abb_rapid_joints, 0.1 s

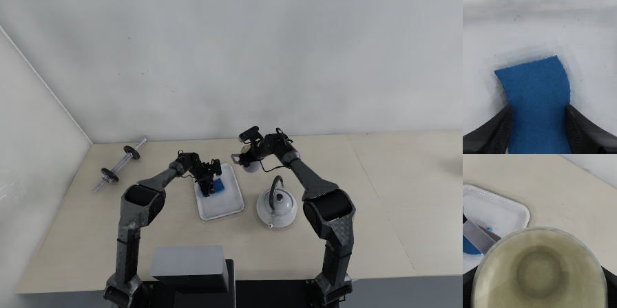R joints 19 111 -94 13 47 -21, 466 -102 182, 43 29 -86, 57 -82 0, 88. L joints -23 130 -96 -18 53 70, 420 74 28, 4 -28 -96, -99 -15 0, 49. Camera -83 -31 887, 62 1 -78, -2 -100 -3
T_ROB_R: MoveAbsJ [19.1,110.6,-94.2,12.9,47.2,-21.4], vmax, fine, tool0;
T_ROB_R: g_MoveTo 87.8;
T_ROB_L: MoveAbsJ [-22.6,129.8,-95.9,-18.0,52.7,70.3], vmax, fine, tool0;
T_ROB_L: g_MoveTo 49.0;

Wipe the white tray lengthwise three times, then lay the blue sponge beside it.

T_ROB_R: g_MoveTo 45.9;
T_ROB_L: MoveAbsJ [-26.0,123.5,-84.0,-19.9,45.2,69.6], vmax, fine, tool0;
T_ROB_L: g_MoveTo 47.8;
